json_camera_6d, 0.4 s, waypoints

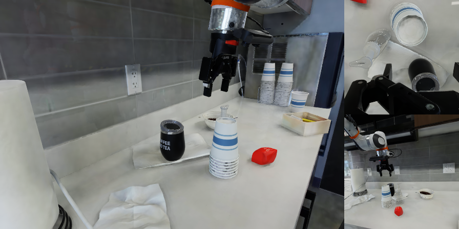R 127 -59 580, -7 93 37, -69 23 -69, 88. Camera 373, -2 -95 -31
{"arm": {"position": [0.127, -0.059, 0.580], "rotation": [0.720, 0.303, -0.624, -0.691, 0.225, -0.687], "gripper": 0.088}}

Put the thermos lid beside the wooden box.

{"arm": {"position": [-0.002, -0.025, 0.658], "rotation": [0.754, 0.369, -0.543, -0.643, 0.251, -0.723], "gripper": 0.088}}
